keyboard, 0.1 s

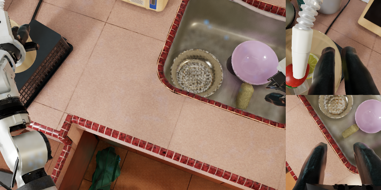R 306 748 259, -29 87 39, 82 1 58, 32. L -289 729 408, -2 55 84, 98 -14 12, 7. Camera 922, 0 95 32, 100 0 0

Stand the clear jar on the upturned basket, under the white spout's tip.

L> x7
